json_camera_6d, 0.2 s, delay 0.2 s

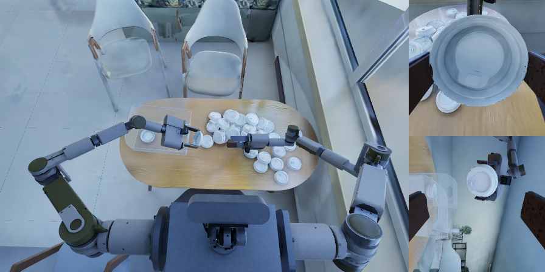R 134 30 1146, -100 -1 -8, 8 -35 -93, 84. L -41 13 1121, 85 25 46, -4 91 -41, 80. Camera 1268, -1 -43 -90
{"right": {"position": [0.134, 0.030, 1.146], "rotation": [0.016, 0.937, -0.350, 0.076, -0.350, -0.934], "gripper": 0.084}, "left": {"position": [-0.041, 0.013, 1.121], "rotation": [0.523, -0.335, -0.784, -0.038, 0.909, -0.414], "gripper": 0.080}}

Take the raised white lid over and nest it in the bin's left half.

{"right": {"position": [0.152, 0.034, 1.154], "rotation": [0.039, 0.949, -0.312, -0.063, -0.309, -0.949], "gripper": 0.084}, "left": {"position": [-0.064, 0.012, 1.129], "rotation": [0.598, -0.307, -0.740, -0.039, 0.912, -0.409], "gripper": 0.039}}
